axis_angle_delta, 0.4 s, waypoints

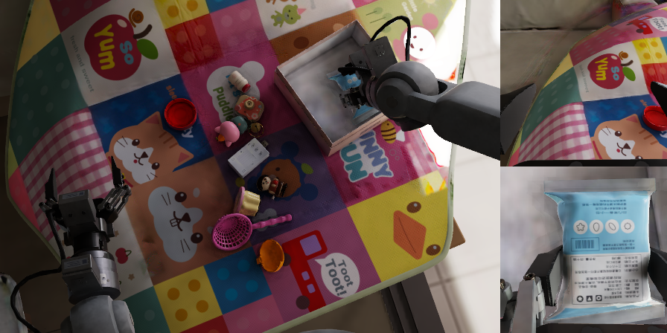R 543 -343 42, 40 -8 -91, 1 -100 9, 66. L 538 199 223, 95 -18 -24, -18 -98 1, 98. Camera 131 66 1280, 27 -11 -96, -38 -93 0

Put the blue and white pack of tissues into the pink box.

right position: 0.1 -0.1 -1.2; rotation: 0.65 0.60 -0.48 0.1; gripper: 7.7
